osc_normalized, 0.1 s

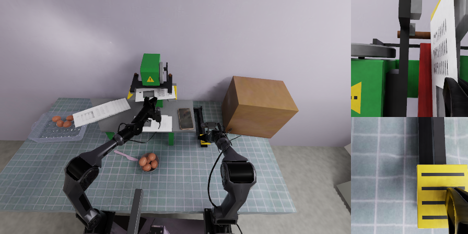R 416 -288 85, 47 1 -88, 2 -100 0, 0. L 526 31 309, 92 -38 1, 0 -4 -100, 2. Camera -69 -65 893, 63 -2 -78, 0 -100 3

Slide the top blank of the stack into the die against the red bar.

[0.000, 0.000, 0.000, 0.000, 0.000, 0.000, 1.00, -0.054, 0.017, 0.000, 0.011, 0.001, -0.033, 1.00]
